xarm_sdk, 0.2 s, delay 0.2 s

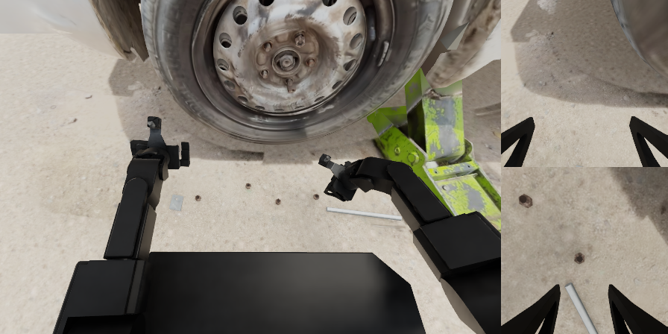R 524 -233 113, 23 25 -94, 82 -57 5, 49. L 599 268 229, 82 8 -56, 3 -99 -11, 99. Base. Camera 220 25 761, 50 0 -87, 0 -100 0
right.set_servo_cartesian([524.3, -233.1, 113.4, 177.0, -19.3, 56.4])
right.set_gripper_position(416)
left.set_servo_cartesian([598.9, 268.4, 228.9, -169.5, -55.0, -7.0])
left.set_gripper_position(841)
base.move(0.0, 0.0, 0.0)

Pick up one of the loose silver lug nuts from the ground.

right.set_servo_cartesian([516.7, -242.5, 71.1, 179.7, -14.2, 60.3])
right.set_gripper_position(422)
left.set_servo_cartesian([598.9, 268.6, 228.9, -169.5, -55.0, -7.0])
base.move(0.0, -0.1, 0.0)
